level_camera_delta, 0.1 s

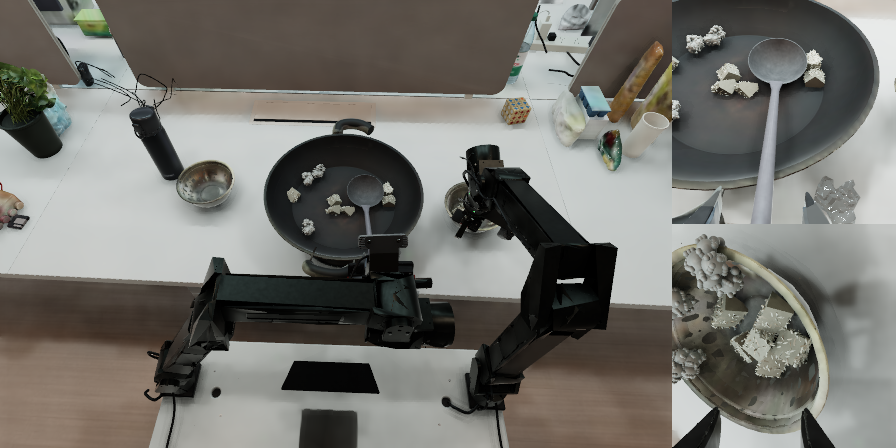R 305 752 545, 19 89 41, -54 44 -71, 41. L 63 639 354, -3 45 89, 100 1 2, 41. Camera 855, -1 83 56, 100 2 0

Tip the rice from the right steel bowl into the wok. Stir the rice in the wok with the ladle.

R491525487498500499501 L497503505508501502501
